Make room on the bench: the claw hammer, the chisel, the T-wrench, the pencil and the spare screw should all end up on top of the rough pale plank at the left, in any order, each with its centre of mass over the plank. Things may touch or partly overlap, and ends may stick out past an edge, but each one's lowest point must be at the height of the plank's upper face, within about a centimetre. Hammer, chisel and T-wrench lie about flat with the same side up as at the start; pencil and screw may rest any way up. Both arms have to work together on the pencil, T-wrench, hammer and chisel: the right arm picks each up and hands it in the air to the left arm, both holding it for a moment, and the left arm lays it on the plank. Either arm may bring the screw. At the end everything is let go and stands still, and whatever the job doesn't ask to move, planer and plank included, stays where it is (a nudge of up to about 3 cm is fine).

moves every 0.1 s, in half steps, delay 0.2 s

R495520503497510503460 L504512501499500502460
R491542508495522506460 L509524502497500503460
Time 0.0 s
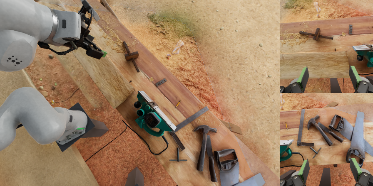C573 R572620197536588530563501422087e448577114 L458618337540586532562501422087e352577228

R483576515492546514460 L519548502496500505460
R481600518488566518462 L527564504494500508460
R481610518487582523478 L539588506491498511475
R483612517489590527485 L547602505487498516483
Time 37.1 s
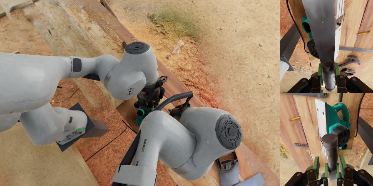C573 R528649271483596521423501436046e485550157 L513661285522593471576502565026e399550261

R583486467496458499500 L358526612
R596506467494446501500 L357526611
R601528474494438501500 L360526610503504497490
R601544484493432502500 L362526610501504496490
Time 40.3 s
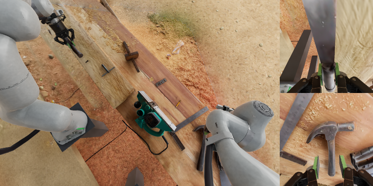C573 R597698251493597476596500471046e538571186 L381698396522593470576503564026e399569322

R505520494497492500500 L514528514504502495490
R503520493497492500500 L513528513504502495490
R502518494499494502500 L511526512
R503516497 L507520508
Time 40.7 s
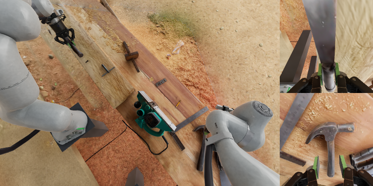C573 R597698250494597476596499473046e539571186 L382699397523593471577502564026e399570323

R501510498 L502512507
L499502504
L499496502
R500496503 L500494500
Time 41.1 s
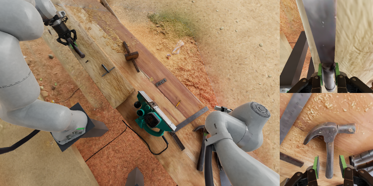C573 R598701250493597475597500475046e540572187 L382702398523593471577501564026e399571324

R500494503 L500494497
R499496502 L501496496
R499496502 L502496494
L502496494
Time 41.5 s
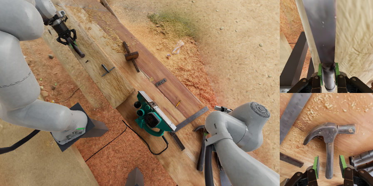C573 R598701250494597475597500475046e540572187 L382702398523593471577500564026e399572325

L502496494
L502496494
L502496494
R501516493 L502496494498500499519
R500536487 L502496494498500499519
R499560482497502500500 L502496494498500499519
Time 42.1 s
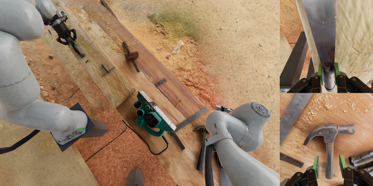C573 R598700250494597476597500475046e540573187 L382702398523593471577500564026e399571324

R498582477498504499500 L500498497500500500512
R496586479 L500502497
R495580481 L498506496
R495560483 L497508497
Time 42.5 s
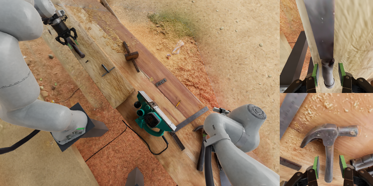C573 R598708248493597475597501475046e542575188 L383700398524593471577500564045e399571324

R496544486 L497506500
R498526490 L497506503
R499514492500506497500 L497504503
R499508494500506497500 L497504503
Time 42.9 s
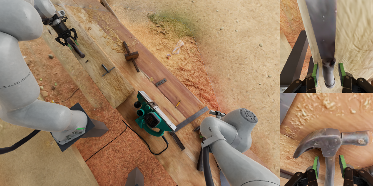C573 R597716246492597475597501475046e545578189 L383701397524593471577500564045e399571324

R499508494500506497500 L497504503
R499508494500504497500 L497504503
R499508494 L497504503
R497508495
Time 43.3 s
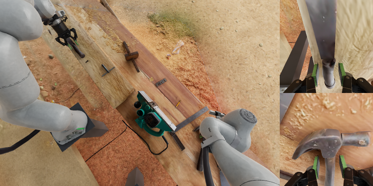C573 R598716246492597476597501475046e545578189 L382701397524593471577500564045e399571324

R497506495
R497502497
hold
hold
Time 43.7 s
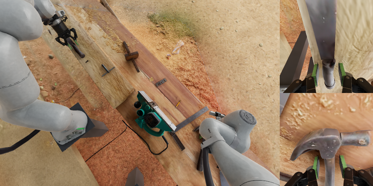C573 R597717245493597476596501473046e545578189 L382701398524593471577500564045e399571324

hold
hold
hold
hold
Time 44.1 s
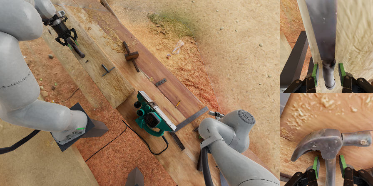C573 R597717246493597475596500473046e545578189 L382702397524593471577500564045e399571324

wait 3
R500498500500500500460 L498478506
R500498500500500500460 L495458509
R500500500500500500460 L503440500
R498500499500500500471 L511426486
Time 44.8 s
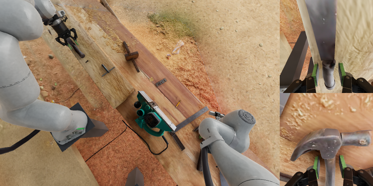C573 R597717246493597475596500473029e545578189 L382701399523593472577500564045e399571323

R498500499500500500475 L535418456
R498500499500500500475 L561416431
R498478499500500500475 L594416399
R498456499 L619416375
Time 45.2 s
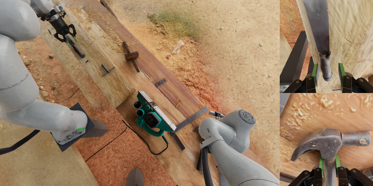C573 R597717246493597475596500473025e545578189 L385692399524593472578499563045e399567318

R496412499500502500490 L632416359
R493370499499506502490 L634416353
R468330502499532502490 L632420352
R441308506500558503490 L631424354
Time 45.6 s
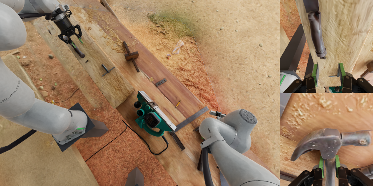C573 R599712245494597475596499473025e542575188 L404681384524592470578501563045e400558302

R416320512502580504490 L630430355
R397342512502590504490 L627434358
R388374515502594504490 L626436360
R384398517502596504490 L623438360
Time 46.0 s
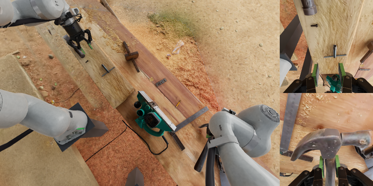C573 R591687247487597478581498441025e532565182 L425671365524592469578500563045e396551282

R383416521503596505490 L623440363504496501500
R383422521503596505490 L626442363504496501500
R383428524505596504490 L629444363504494498500
R383430527505596504490 L631446364503494497500
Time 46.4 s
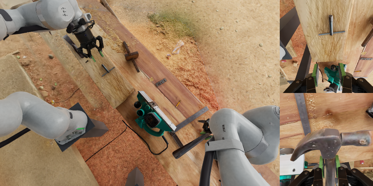C573 R574674250477597488537497407025e519557175 L447661344522593470579501562045e391550264

R383434534506598502490 L631448364500494497500
R382438538506598499490 L629450365500494497500
R378442543506598499490 L630454368501494498500
R374444548507598501490 L630456368501494498500
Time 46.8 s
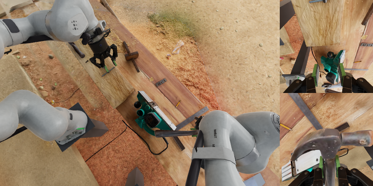C573 R560669254475597499493497400025e509553170 L466655328522593471578501562045e387551256

R371448555507594501490 L631460369501494498500
R371450561508592499490 L630460371500494497500
R385456566508578499490 L633464373500494497500
R399460568508564499490 L636468373498494499500
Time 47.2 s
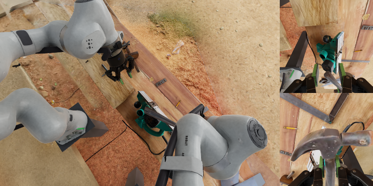C573 R541665261479597510446497416025e497551163 L486650309522593472578500562045e386552252

R423464564509544502490 L635482378497494497500
R443468562510528503490 L635496383496496499500
R468470549509516505490 L620522399494496501500
R485470537509510505490 L607540412492496501500
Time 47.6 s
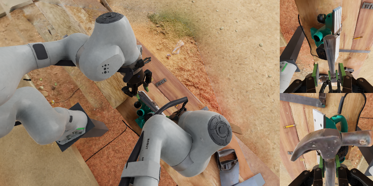C573 R527663268485598515426499433025e490550160 L505646290524594474578497563045e389552252

R495472532509506505490 L579560438492496501500
R496472530509506505490 L555572457492496501500
R496472530509504505490 L533564472492496501500
R495472529509504505490 L521552481492494501500
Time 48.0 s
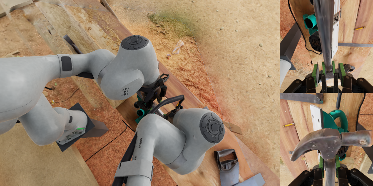C573 R526663269485598516424499435025e490550160 L518654280523594474578498562045e397551257

R497474526507502503490 L513530484494496501500
R496478520506500502490 L506512487
R498486512 L503500487
R499494504 L503496487
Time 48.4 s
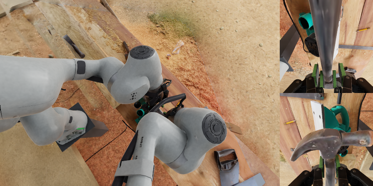C573 R525660272484597519423500436025e490550160 L520661279522593472578500563045e402550261

L504494488
R501502496 L504494488
R501502496 L503496490
R499502494 L501496493
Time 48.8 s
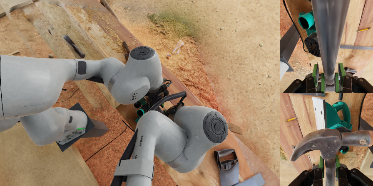C573 R525659273484597520423500436025e489550160 L520661278523593472578500563045e403550262

R499500494 L500496497
hold
hold
hold
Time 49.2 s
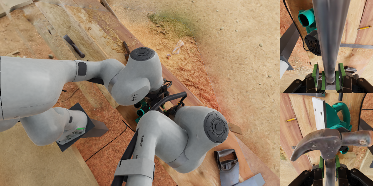C573 R525660272483597520423500436025e489550160 L521660277523593471577500563045e403550262

hold
hold
hold
hold
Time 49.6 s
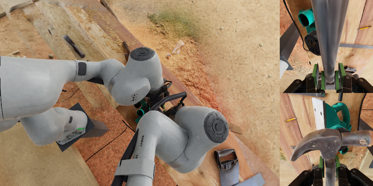C573 R525660272483597520424500436025e489550160 L521660277523593471577500564045e403550261

hold
hold
L497502500
L497502500
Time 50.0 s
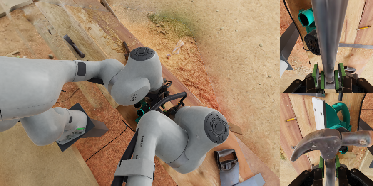C573 R525659272483597520424500436025e489550160 L521660277524593471577500564045e402550261

L497502500
L496502499500500500460
L496502499500500500460
L496502499500500500460
L497502497500500500472
L497500497500500500472
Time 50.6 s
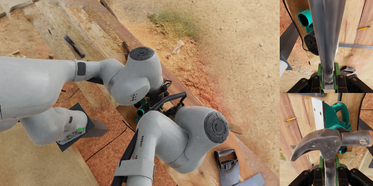C573 R525659272483597519424500435025e489550160 L521660277524593472577500564027e402550261

L497500497500500500472
hold
R503502503
R503502503
R503502503
R503502503
R503502503
R503502503
R505502504
R505502504
R506500502
R506500502
R506502502
R504502501
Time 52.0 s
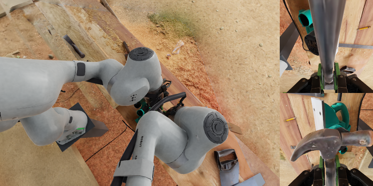C573 R525659272483597520424500435025e489550160 L521660277524593472576500565027e402550261

R504502501
R504502501
R504502501500502500521
R504500501500502500521
R506490499500502500521
R502480494499500502513
R499458489 L506492502
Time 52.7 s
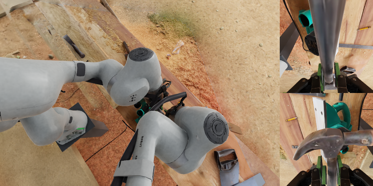C573 R526659273484596521423501436045e489550159 L520661277523593472577500564027e402550261

R501438486 L507492503
R510420488496496502500 L506496502
R512418489495490503500 L509494505
R518436497492480504500 L498494524
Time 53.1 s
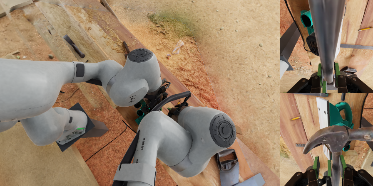C573 R529651273485596524422504437046e487550157 L519661276523593471577501564027e401550261

R531454507489470504500 L484496539
R547482525487458503500 L455502569
R562504545486448504500 L427510593
R571532562485438506500 L400516617
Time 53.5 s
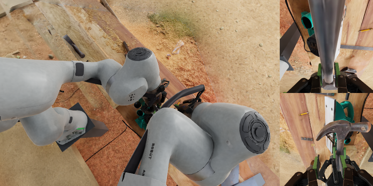C573 R534638274485596524428506431046e489550157 L517661280523593471577501564027e400550261

R576554574484432507500 L382520633
R574570577485428509500 L374522640
R568578578487426507500 L371526640
R560582572487424507500 L370528639
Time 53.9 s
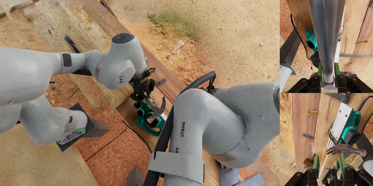C573 R546639283481597517452506413046e501552168 L502665298524592470576501565027e397550261

R552582566488424506500 L371530637
R545584559488426506500 L371530637
R537588556488426506500 L373532639
R533594552486426504500 L373536639
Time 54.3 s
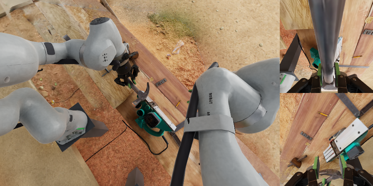C573 R557648293477597509485505401046e518559182 L483669318525592471576500565027e394550262

R529598549487424503500 L376542641502504504490
R526606547489426504500 L377548642499506504490
R524612543489426504500 L379550647498506506490
R520620536489426504500 L381552651498506506490
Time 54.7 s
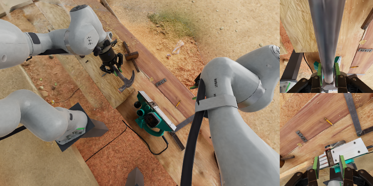C573 R565660301477597498525504403046e530572195 L460674339527592473576497566027e395550269

R518628532489426504500 L378554654498506506490
R510632523489430504500 L378558654497506507490
R505632517487436503500 L375560651497506507490
R496626505487444503500 L378564648495506506490
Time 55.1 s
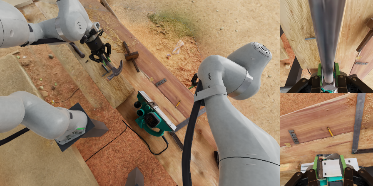C573 R570674305480598491553503415046e535582204 L445679357527593474575497566027e399551281

R491618498487450503500 L379568644495506506490
R486606492489458501500 L389572628495506506490
R486596489490466500500 L399572616495506506490
R483584486492474501500 L421576591495506506490
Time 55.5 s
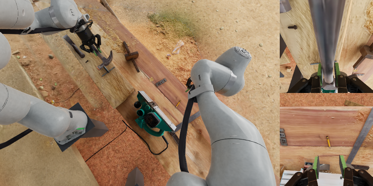C573 R571690307483597485573502431046e538592210 L426687379526593474575497566027e403556299

R483578483492482501500 L441578570495506503490
R481560482490486500500 L465574544496506502490
R482548481490488500500 L480568525494504501490
R481538482490490500500 L492554514
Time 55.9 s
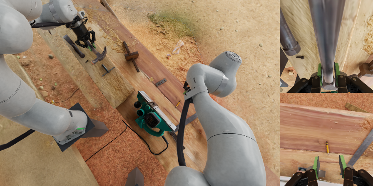C573 R571696307483597484576503435046e539595211 L417695388524593473576499565027e405561309

R481534482490490500500 L494542511
R481532482490490500500 L494530511
R481532482490490500500 L494524511
R481530485490492500500 L495522509
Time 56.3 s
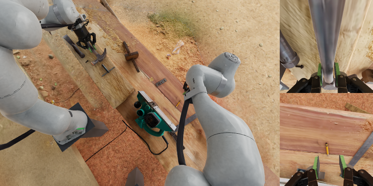C573 R571697307484597483577502437046e539596212 L417700389523593471577501564027e406564314

R487520487493496499500 L495522509
R493510492 L494522508
R501500496 L494522508
R504494495 L494520508
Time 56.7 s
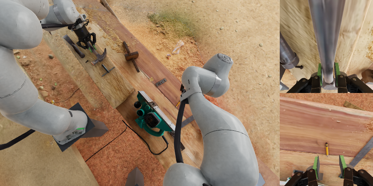C573 R568702305485597479580500439046e538597213 L417700389523593471577501564027e406564315

R504492498 L495516506
R503492500 L499510504
R502492501
R502492501
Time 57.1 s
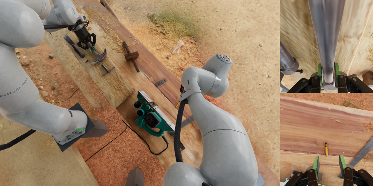C573 R568702305485597479579499439046e538597213 L416703390523593471577501564027e406566316

R500494500 L501496498
L500496497
L500496497
L500496497
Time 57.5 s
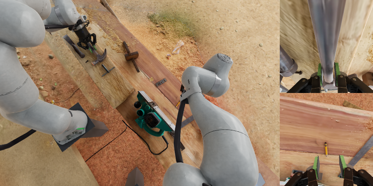C573 R569701305485597479579499439046e538597213 L416703390523593471577500564027e406566317

L500496497
L500496497
L500496497
L500496497
R487520497502500501478 L500496497500500500518
R475538493502500501478 L500496497500500500518
R469562490502500501479 L500496497500500500518
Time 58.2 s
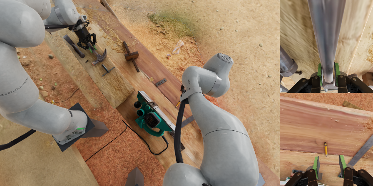C573 R569701305485597479579499439045e538597213 L416703390523593471577500564027e406566317

R469578488502502501495 L498498496500500500511
R476576488 L498506493
R485570490 L496514489
R494554495 L496516489
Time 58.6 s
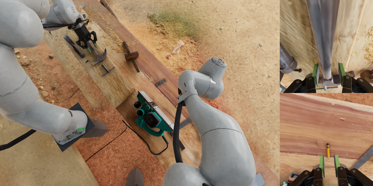C573 R564711302484596478580500440024e538598213 L417700391524593472577499564045e406565316

R498540499 L496514492
R502528501 L497512497
R502522504 L497508503
R503516505 L498508506
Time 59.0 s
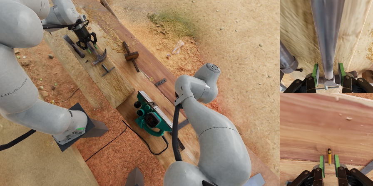C573 R563715301483596478580500439024e539599213 L417701389524593471577500564045e406565316

R503514505 L498506506
R503514505 L498504506
R503514505 L499504507
R503514505 L499502507
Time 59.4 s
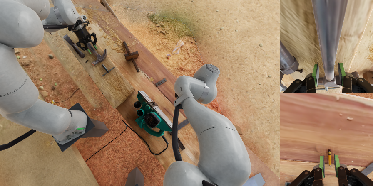C573 R562716301483596478580500439024e539599213 L416702389524593471577500564045e406565316

R505512504 L501500506
R503510503 L501500506
R502504501 L500498503
hold
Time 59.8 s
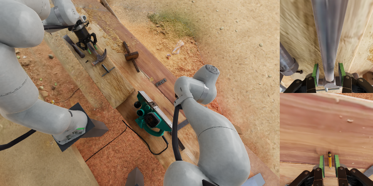C573 R563717301484596479579500439024e539599213 L416702390524593471577500564045e406565316

hold
hold
hold
R502498501500498497476 L499482502
R499498502500498500476 L496462505
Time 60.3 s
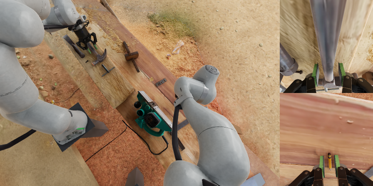C573 R563718301484597479579500439024e539600214 L416702390524593471577500564045e406565316

R497498500500500500477 L500444500
R496500502500500500493 L506430489
R497500500500500500494 L527426460
R498500499500500500494 L544426436
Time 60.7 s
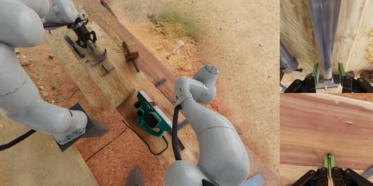C573 R563718301485597479579500439006e539599214 L416698392525593472577499564045e406564315

R500480500500500500494 L570426400
R501462498 L589424374
R497426495 L600424354
R490394490 L603424347
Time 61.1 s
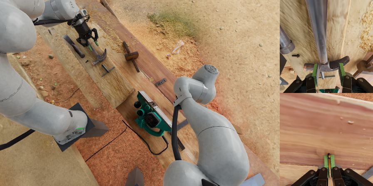C573 R563717302485597480579500439006e538598213 L426689385525592471577499564045e405559306

R469374472497524503494 L602428346
R446366456499546504494 L598432350505498504500
R428378442498568506494 L597436352506498505500
R424392431499580507494 L597440355506498505500
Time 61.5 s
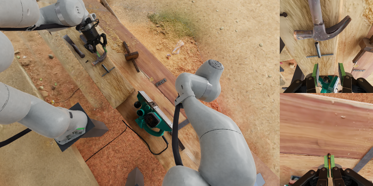C573 R561701302484597482571498429006e535588208 L446678363525592469578500563045e402552287

R428408429501586506494 L597442357506498505500
R433422433502590504494 L600444360506496502500
R435430434502590504494 L602446361506496499500
R438432437502592504494 L603448362506494499500
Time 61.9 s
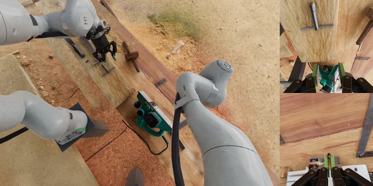C573 R553688296478597489539499408006e530575200 L461671345523592469578502562045e398550274

R439434438502592504494 L601450363506494499500
R441432439502592501494 L602452364504494501500
R442432438502592501494 L601454366504494501500
R439430438502592501494 L601456368506494499500
